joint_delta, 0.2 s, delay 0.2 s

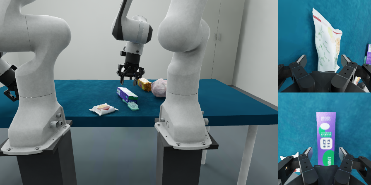R joints 51 -4 -25 -159 23 155 -59, 332 -59 93, -7 18 -98, 34 -92 -20, 62. L joints 28 6 21 -158 -52 131 29, 261 407 51, 27 -57 -78, 29 -72 63, 80. Camera -626 -64 339, 95 -5 -30, -5 -100 0

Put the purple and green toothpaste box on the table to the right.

R500500500500500500500501 L520428542504610447430499
